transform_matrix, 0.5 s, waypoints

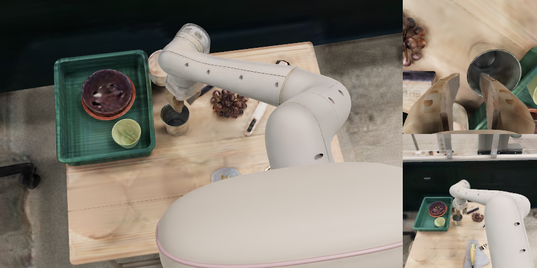R 670 28 101, -3 6 -100, -47 88 7, 35. Camera 54 110 1362, 38 -8 -92, -20 -98 0
matrix: -0.881 -0.473 -0.025 0.670 -0.473 0.879 0.060 0.028 -0.006 0.065 -0.998 0.101; gripper: 0.035

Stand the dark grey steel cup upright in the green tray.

matrix: -0.881 -0.472 -0.026 0.669 -0.473 0.879 0.054 0.028 -0.002 0.060 -0.998 0.084; gripper: 0.036
